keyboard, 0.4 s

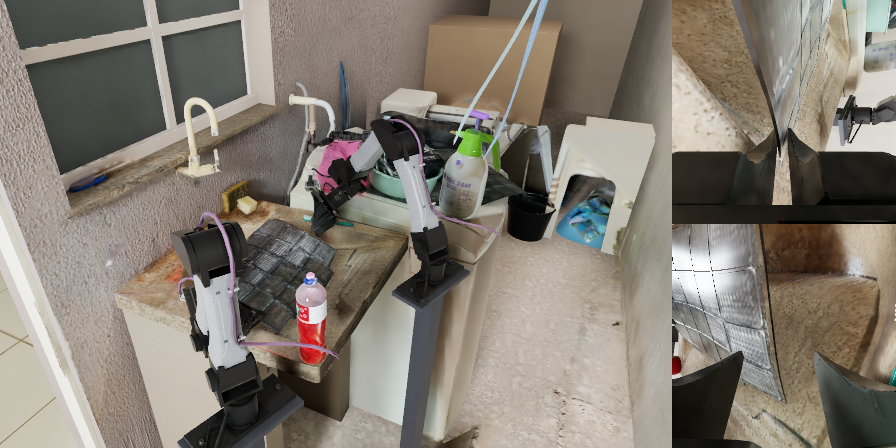R -63 767 1271, -79 52 -33, 13 67 73, 72. L -186 767 871, 28 37 89, 51 -84 19, 10. Camera 795, 0 51 86, 100 0 0

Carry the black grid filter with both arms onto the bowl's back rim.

R> a20 f8 s11 x5 L> x6
